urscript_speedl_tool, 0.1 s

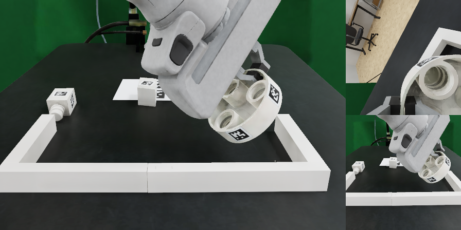R 112 147 490, 70 67 22, -52 70 -48, 4. Camera 261, 0 39 92, 100 0 0

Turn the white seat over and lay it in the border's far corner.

speedl(in_tool([0.048, -0.036, -0.021, 0.48, 0.34, 0.41]), a=5)
rq_move(255)
